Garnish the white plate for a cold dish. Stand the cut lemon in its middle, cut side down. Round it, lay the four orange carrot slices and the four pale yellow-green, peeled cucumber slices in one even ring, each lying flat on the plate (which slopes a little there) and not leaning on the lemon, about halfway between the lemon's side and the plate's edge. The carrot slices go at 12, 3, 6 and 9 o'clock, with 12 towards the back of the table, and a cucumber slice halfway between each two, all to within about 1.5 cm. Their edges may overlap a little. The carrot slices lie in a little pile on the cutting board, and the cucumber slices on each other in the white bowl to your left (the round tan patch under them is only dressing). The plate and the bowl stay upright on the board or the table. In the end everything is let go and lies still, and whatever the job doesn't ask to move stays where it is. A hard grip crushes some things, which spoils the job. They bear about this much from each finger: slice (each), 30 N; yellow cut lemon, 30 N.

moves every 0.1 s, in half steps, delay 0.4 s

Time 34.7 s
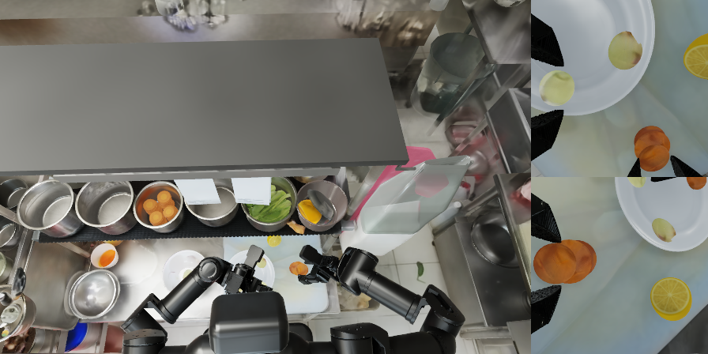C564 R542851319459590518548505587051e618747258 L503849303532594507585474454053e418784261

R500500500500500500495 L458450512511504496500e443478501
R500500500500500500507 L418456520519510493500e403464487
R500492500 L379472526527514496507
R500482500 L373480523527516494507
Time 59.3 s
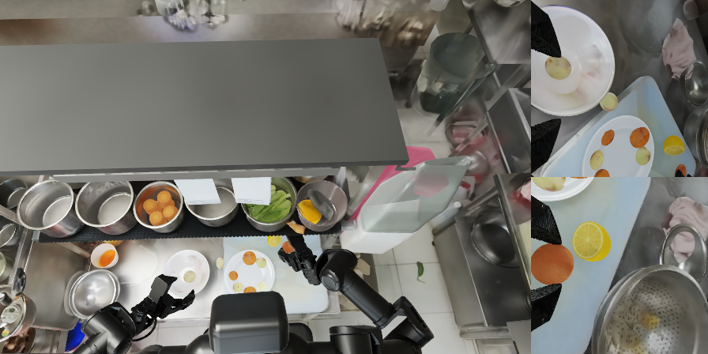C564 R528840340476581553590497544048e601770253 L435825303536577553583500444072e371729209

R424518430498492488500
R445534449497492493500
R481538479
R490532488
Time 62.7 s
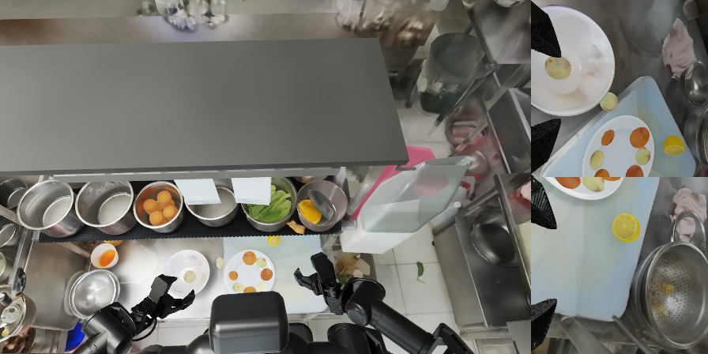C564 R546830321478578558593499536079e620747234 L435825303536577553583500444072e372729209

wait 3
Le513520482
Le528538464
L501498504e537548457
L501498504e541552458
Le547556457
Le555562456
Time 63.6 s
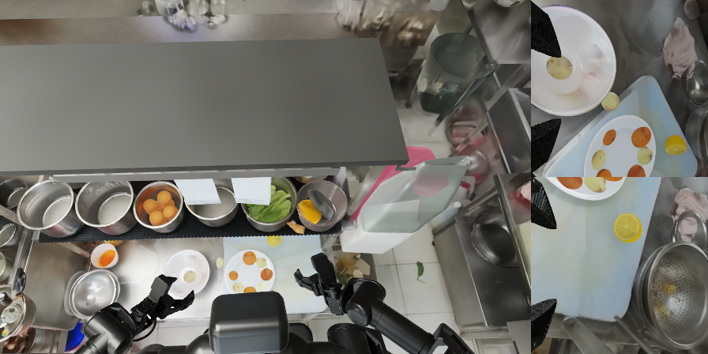C564 R546831320478579558593500536079e620746234 L435825303536577552582500443072e373731207

Le561566457
L504498503e567566460
Le570566464
Le574566467
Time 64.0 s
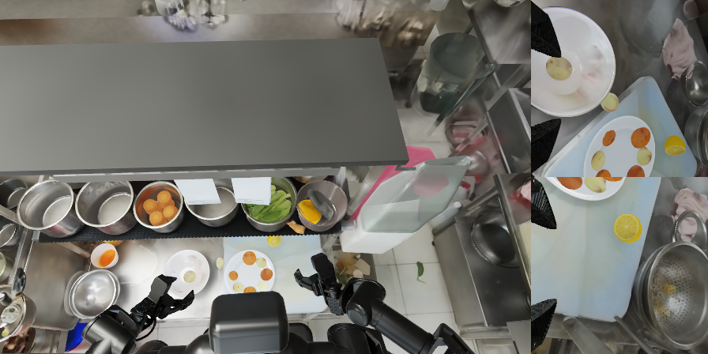C564 R546831320478579558593500536079e620746234 L435825303536577553582500443072e380739200

Le577564469
Le581562474
Le584560478
Le586558481
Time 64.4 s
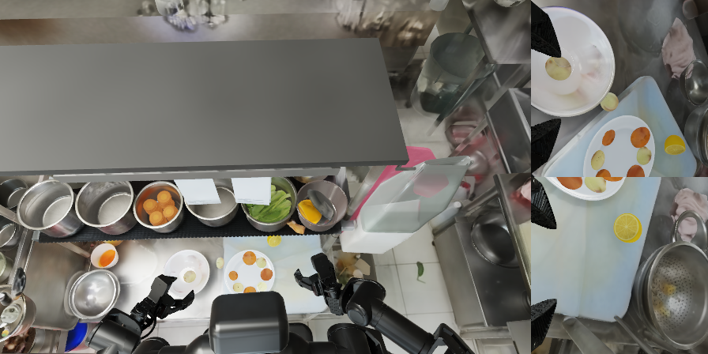C564 R546831320478579558593500536079e620746234 L435825303536577553582500443072e389748194

Le589554485
Le591552489
Le594548492
hold
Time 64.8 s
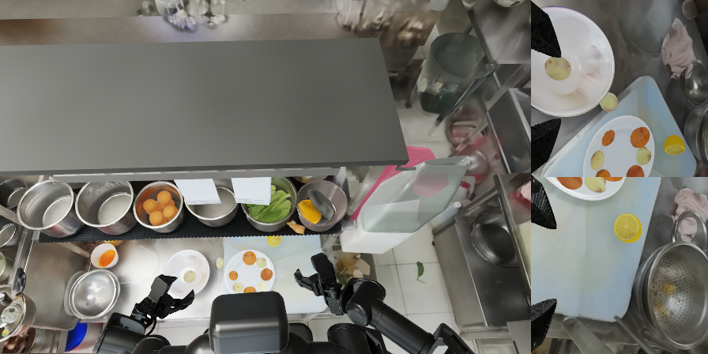C564 R546831320478579558593500536079e620746234 L435825303536577553582500443072e400756190

hold
L497504495
L499502496
L496502497
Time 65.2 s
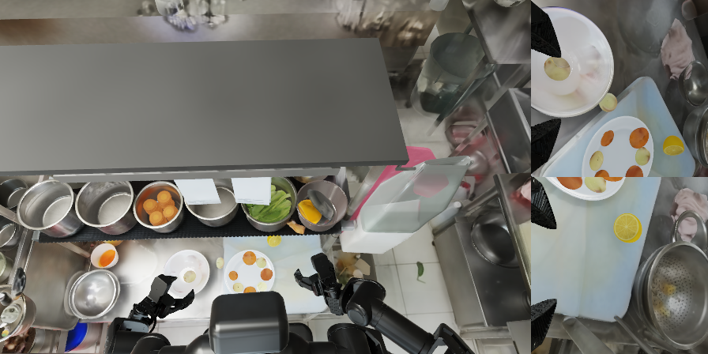C564 R546831320478579558593500536080e620746234 L435824304536576553583500444072e412763188

L496502499
hold
hold
hold
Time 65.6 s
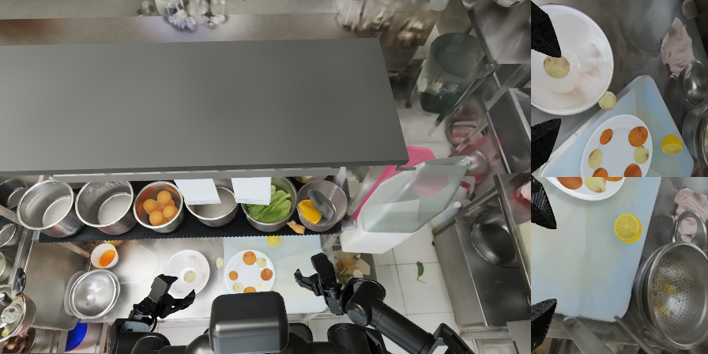C564 R546831320478579558593500536080e620746234 L436825303537576553583499444072e415765188

hold
hold
L510506503497510504500
L521510507495520507500
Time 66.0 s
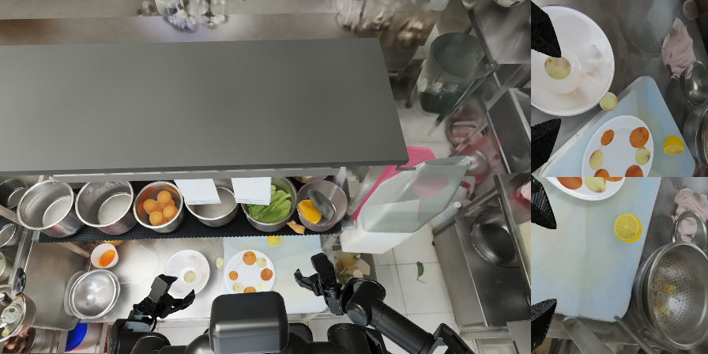C564 R546831320478579558593500536080e620746234 L435825303536577553583500444072e416765188

L534514513492530511500
L542516516492538513500
L546516519492540513495
L544516519492540515495
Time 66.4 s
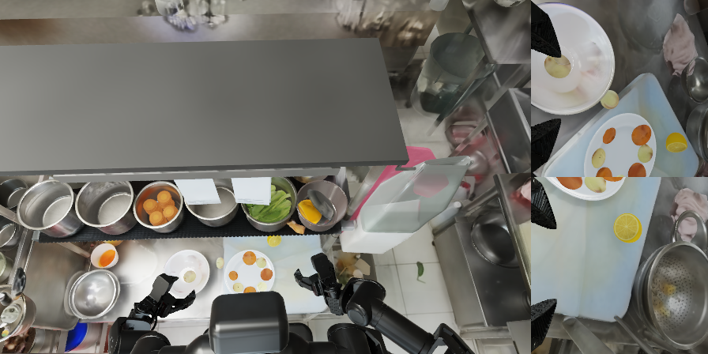C564 R546831320478579558593500536080e620746234 L437826304537578550580500440072e413766190

L544516519492540515493
L541516520492540513495
L541516520492540513494
L539516522494540515500
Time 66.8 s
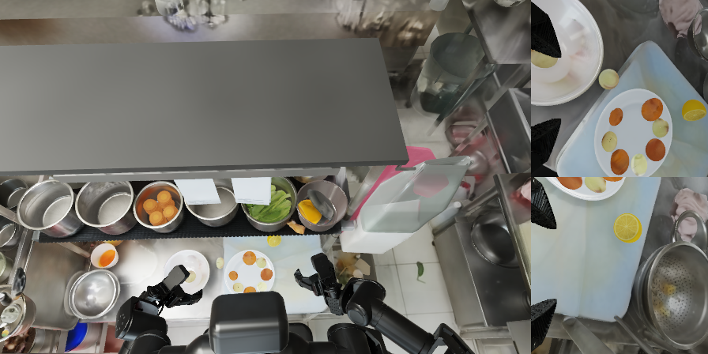C564 R546831320478579558593500536080e620746234 L445829306541584534562502422070e398768207

L533514519496534514500
L528510518496528512500
L514504512497516506500
L503500509
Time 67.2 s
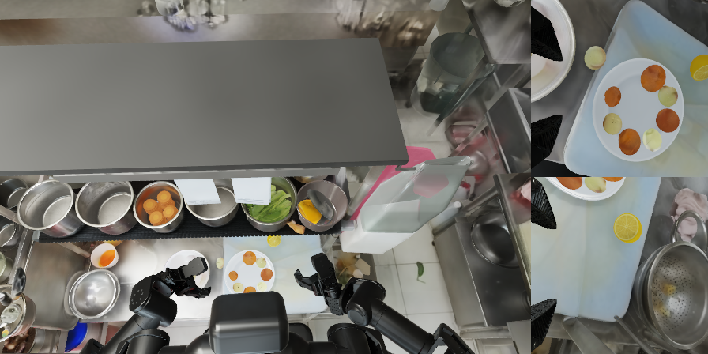C564 R546831320478579558593500536080e620746234 L454833308540590516538500407063e388769229

hold
hold
hold
L500510516499504504500
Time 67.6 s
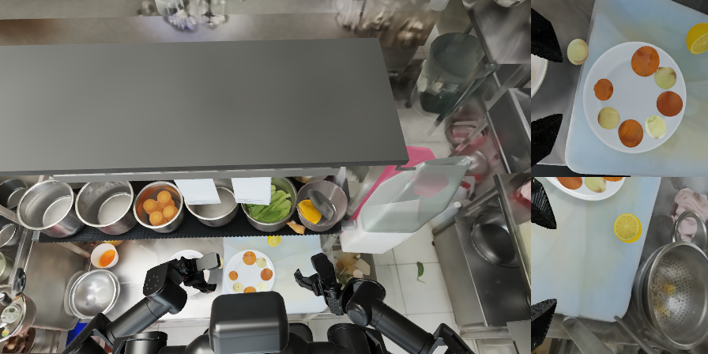C564 R546831320478579558593500536080e620746234 L459835311537593508522499403062e387769244

L501520531501510506500
L506530555502516510495
L508538568500520512495
L508538566500518512494
L505538557502514512500
L507540533500508514500
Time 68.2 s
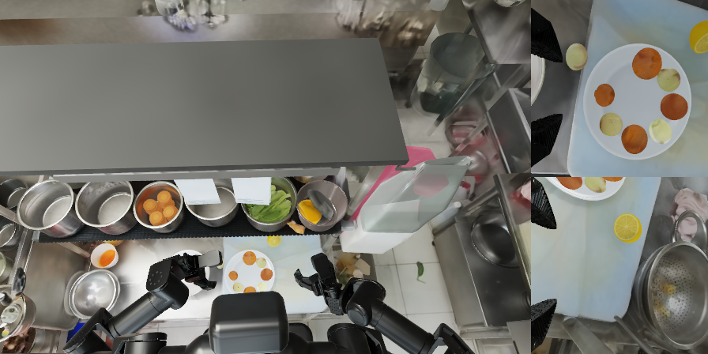C564 R546831320478579558593500536080e620746234 L459838315534594506517500402061e388769249

L506540513500502514500
L506538503500500512500
L504536499498500512500
L504528501499500506500
